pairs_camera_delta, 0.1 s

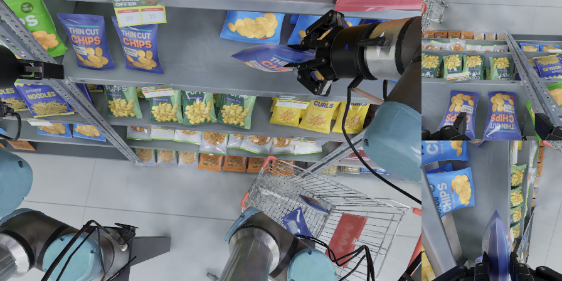R 155 -155 548, -45 -20 87, -14 98 15, 28. L -350 -141 606, 4 -15 99, -100 -6 3, 87. Camera 840, 0 -31 -95

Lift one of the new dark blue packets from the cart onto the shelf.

R: position x=-74 y=+23 z=-28 rotation rx=-21.6 ry=-0.9 rz=-2.1 grip=-28
